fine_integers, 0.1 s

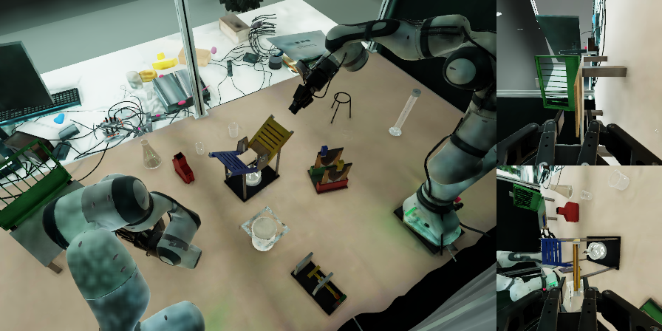R 531 -231 292, -14 81 -57, 10 -57 -82, 29. L 503 574 103, 75 66 3, 2 1 -100, 40. Camera -189 381 1154, 52 -29 -80, -49 -87 0
53092,-23051,29177,-21761,-1934,934,2938,50318,57402,10291,-14444,6511,-6763,4031

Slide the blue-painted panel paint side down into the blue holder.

53082,-23043,29190,-21760,-1937,935,2966,51189,58433,10194,-14647,6598,-6630,3968
